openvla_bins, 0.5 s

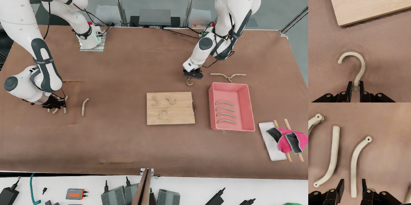R -643 29 928, -1 32 95, 95 -28 11, 35. L 272 -198 1015, 0 31 95, -97 -21 7, 17. Camera 932, 0 -32 -95

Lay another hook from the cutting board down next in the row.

128 128 128 128 128 128 102 129 127 137 128 128 128 0
